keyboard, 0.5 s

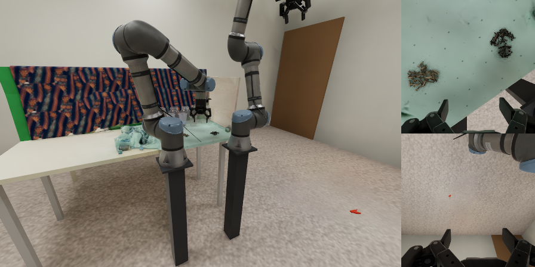R 511 -270 1033, 39 88 28, -52 -5 85, 88. L 1 322 1119, 0 100 0, 99 0 -17, 87. Camera 445, 0 34 94, 100 0 0

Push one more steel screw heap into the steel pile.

esc
